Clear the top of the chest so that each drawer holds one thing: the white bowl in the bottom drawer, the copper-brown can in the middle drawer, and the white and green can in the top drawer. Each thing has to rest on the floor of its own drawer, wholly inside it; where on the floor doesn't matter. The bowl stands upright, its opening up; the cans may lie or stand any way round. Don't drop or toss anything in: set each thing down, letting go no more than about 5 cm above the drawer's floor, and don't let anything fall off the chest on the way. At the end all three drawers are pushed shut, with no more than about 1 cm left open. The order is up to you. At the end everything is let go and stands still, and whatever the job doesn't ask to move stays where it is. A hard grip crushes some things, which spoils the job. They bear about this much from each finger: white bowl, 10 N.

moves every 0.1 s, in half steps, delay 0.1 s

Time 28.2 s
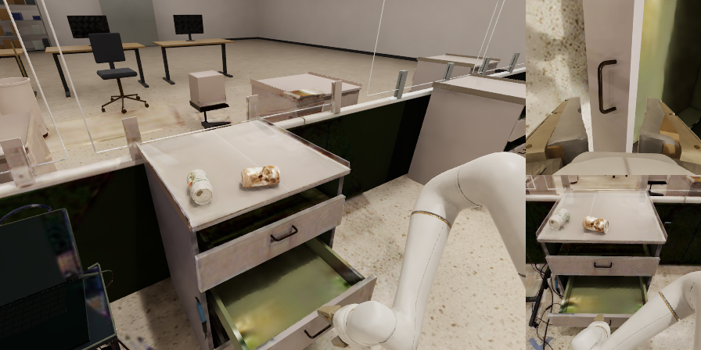C530 R549702375470580552543560433077e622586383

R495476504503500503515
hold
hold
hold
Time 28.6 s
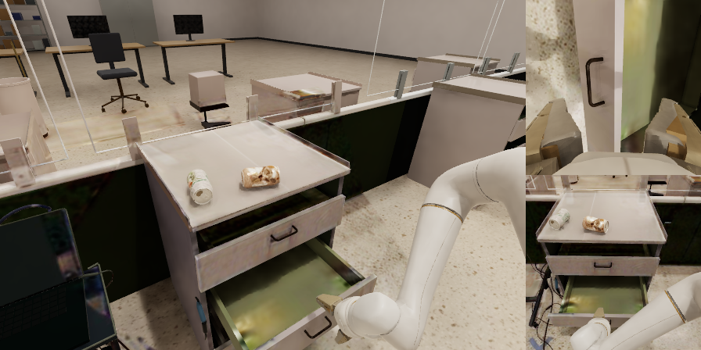C530 R549697376469579553542561433100e628580378

hold
R493464512493500504500
R486426525488500508500
R485392544489506512500
R483384542487506512500
R482380545487504512500
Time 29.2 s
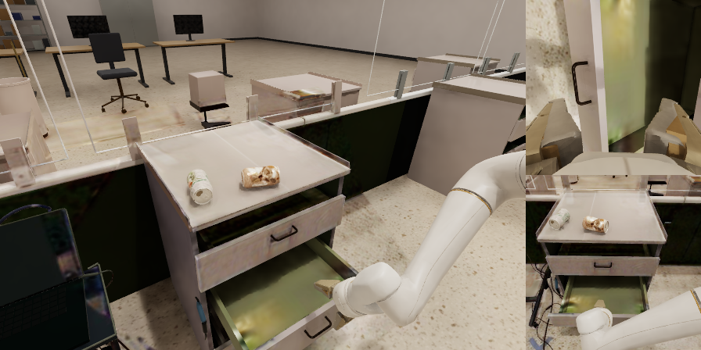C530 R546682379465582545540556428100e641571368

R482380545487504512500
R484382546485506513500
R487384548485506513500
R484384546487504512500
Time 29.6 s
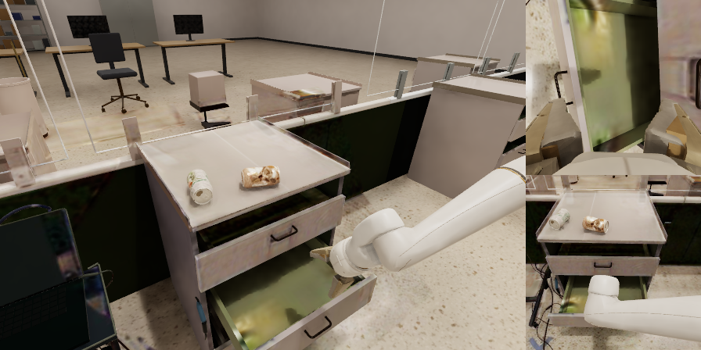C530 R542659386459584535536550421100e654563356

R484386544485504513500
R486386546485504513500
R486386546485504513500e507492490
R484388544484504511500e498494499
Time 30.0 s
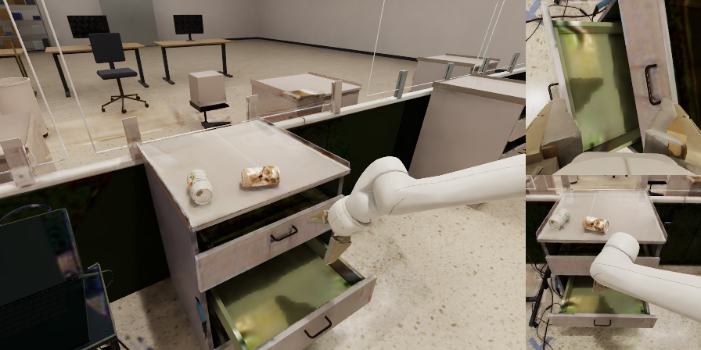C530 R538636394453584526531543415100e658562351

R482386545486504510500
R474392549485502513500
R471402558483502513500
R461422574481504514500
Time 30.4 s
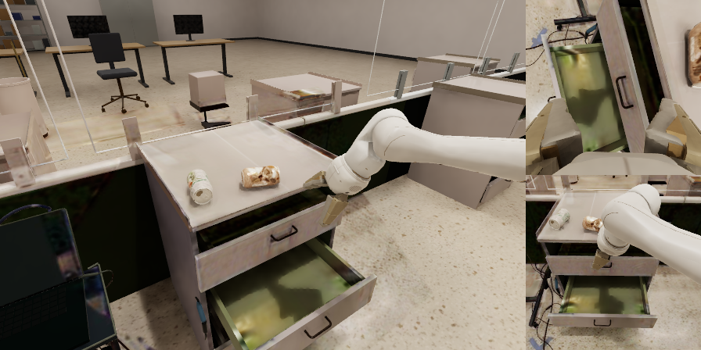C530 R534613403447583517527536411100e655562354

R451436585481502514500
R454466580482500509500
R458486570486502508500
R460494565488502508500
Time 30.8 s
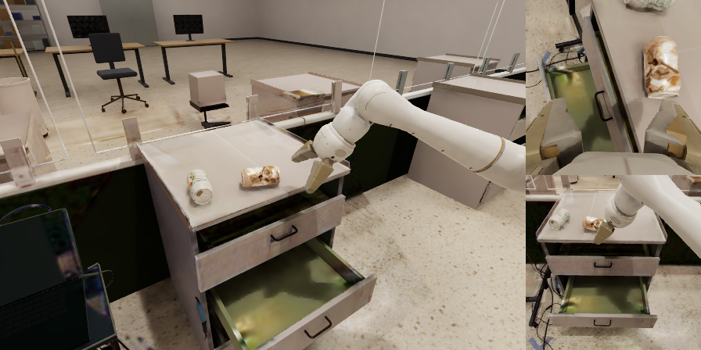C530 R526601418440580508523527406100e645569366

R473498545493500504500
R473500545493500504500
R470496556491502505500
R467502559489502505500
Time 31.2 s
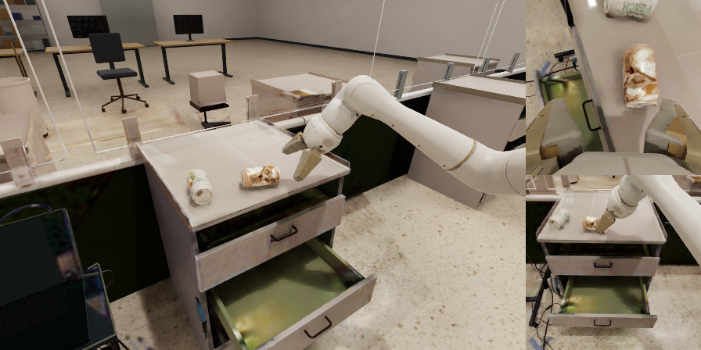C530 R520599428437578503522522405100e636574374

R471504546491500505500
R473512531495500504500e465510516
R474518520e474504510
R480518518
